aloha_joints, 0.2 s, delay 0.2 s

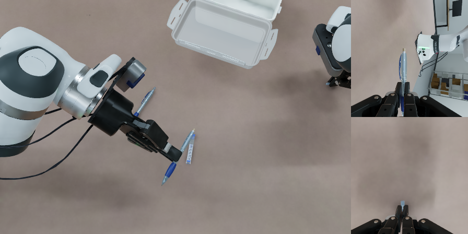R joints 30 20 -15 -138 15 156 -99, 479 -422 16, 0 0 -100, 98 18 0, 5. L joints 25 56 -78 -139 -49 166 41, 225 -6 162, -43 -81 -41, -24 -33 91, 8. Camera 0 -3 799, 43 -1 -90, 0 -100 1
[0.442, 0.972, -1.365, -2.425, -0.855, 2.892, 0.718, 0.09, 0.520, 0.343, -0.255, -2.411, 0.260, 2.717, -1.724, 0.06]

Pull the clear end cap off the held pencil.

[0.437, 0.949, -1.352, -2.416, -0.842, 2.851, 0.700, 0.00, 0.534, 0.304, -0.274, -2.421, 0.235, 2.689, -1.703, 0.28]
